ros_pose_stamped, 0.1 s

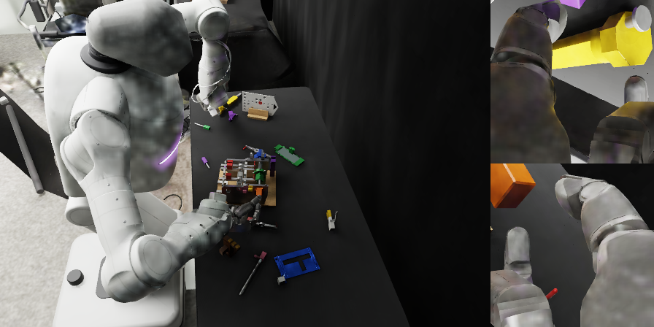R 383 -122 117, 64 77 2, 4 -6 100, 32, tips -47 -75 198, -44 -114 198, -24 -78 97, -5 -82 91, 16 -87 80. L 296 459 59, 33 17 -93, -72 68 -14, 60, tips -52 61 200, -51 131 200, -25 77 99, -5 79 94, 14 83 85. Camera 259 -829 1058, 8 68 -73, 99 -12 0
right_pose: {position: {x: 0.3834, y: -0.1216, z: 0.1172}, orientation: {x: 0.262, y: 0.650, z: 0.679, w: 0.219}}
right_gripper: {position: 0.0321}
right_thumb: {thumb_x: -0.0473, thumb_y: -0.0745, thumb_z: 0.1979}
right_index: {index_x: -0.0444, index_y: -0.1144, index_z: 0.1983}
right_middle: {middle_x: -0.0243, middle_y: -0.0778, middle_z: 0.0966}
right_ring: {ring_x: -0.0045, ring_y: -0.0817, ring_z: 0.0914}
right_little: {little_x: 0.0162, little_y: -0.0874, little_z: 0.0804}
left_pose: {position: {x: 0.2963, y: 0.4595, z: 0.0589}, orientation: {x: -0.401, y: 0.896, z: 0.010, w: 0.190}}
left_gripper: {position: 0.0598}
left_thumb: {thumb_x: -0.0523, thumb_y: 0.0609, thumb_z: 0.1997}
left_index: {index_x: -0.0506, index_y: 0.1312, index_z: 0.1997}
left_middle: {middle_x: -0.0253, middle_y: 0.0768, middle_z: 0.0993}
left_ring: {ring_x: -0.0053, ring_y: 0.0792, ring_z: 0.0940}
left_little: {little_x: 0.0137, little_y: 0.0828, little_z: 0.0846}

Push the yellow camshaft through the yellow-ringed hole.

right_pose: {position: {x: 0.3834, y: -0.1216, z: 0.1173}, orientation: {x: 0.261, y: 0.650, z: 0.679, w: 0.219}}
right_gripper: {position: 0.0351}
right_thumb: {thumb_x: -0.0470, thumb_y: -0.0752, thumb_z: 0.1977}
right_index: {index_x: -0.0441, index_y: -0.1138, index_z: 0.1981}
left_pose: {position: {x: 0.2924, y: 0.4677, z: 0.0539}, orientation: {x: -0.397, y: 0.899, z: 0.015, w: 0.185}}
left_gripper: {position: 0.0620}
left_thumb: {thumb_x: -0.0519, thumb_y: 0.0617, thumb_z: 0.1996}
left_index: {index_x: -0.0504, index_y: 0.1306, index_z: 0.1997}
